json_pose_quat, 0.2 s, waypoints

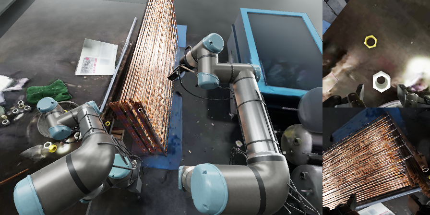R 457 31 361, 26 43 -87, -86 50 -1, 87. L 182 575 73, 0 0 -100, -62 79 0, 61. Camera -164 45 1037, 51 4 -86, 11 -99 2
{"right": {"position": [0.457, 0.031, 0.361], "rotation": [0.226, -0.483, 0.837, 0.127], "gripper": 0.087}, "left": {"position": [0.182, 0.575, 0.073], "rotation": [0.002, -0.325, 0.946, -0.001], "gripper": 0.061}}

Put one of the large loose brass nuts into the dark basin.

{"left": {"position": [0.183, 0.576, 0.072], "rotation": [0.003, -0.326, 0.945, 0.000]}}
